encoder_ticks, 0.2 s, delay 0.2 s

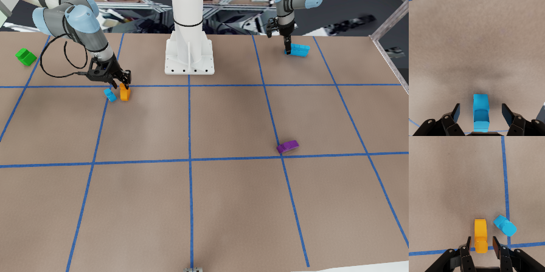R joints 20 -91 122 -79 103 80, 254 -316 62, 0 -1 -100, -9 -100 1, 50. L joints 38 -61 -127 -91 -75 -30, -44 583 24, 11 49 -87, -98 21 -1, 88. Camera 805 4 703, -41 7 -91, 6 100 5
2272,1011,3439,1152,3218,2964,50,2482,1354,601,1015,1198,1709,88

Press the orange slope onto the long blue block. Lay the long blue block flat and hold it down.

2269,1015,3429,1160,3215,2966,50,2482,1354,601,1015,1198,1709,88
